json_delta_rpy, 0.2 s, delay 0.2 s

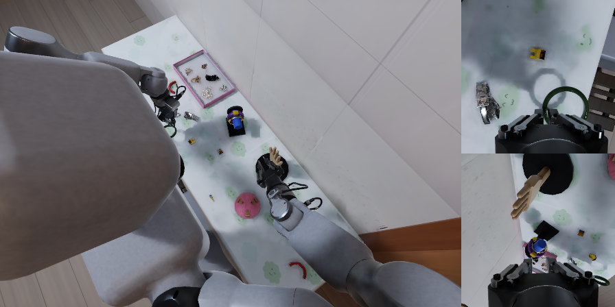R 378 26 259, 30 74 -60, -89 0 -46, 21. L 202 443 61, -2 -9 -100, -95 -29 4, 7. Camera 107 -174 1105, 21 31 -93, 83 -56 0

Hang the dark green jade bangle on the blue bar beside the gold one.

{"left": {"position": {"x": 15.5, "y": -55.4, "z": 16.9}, "rotation": {"roll": -14.4, "pitch": 0.5, "yaw": 8.0}, "grip": 0.00}}
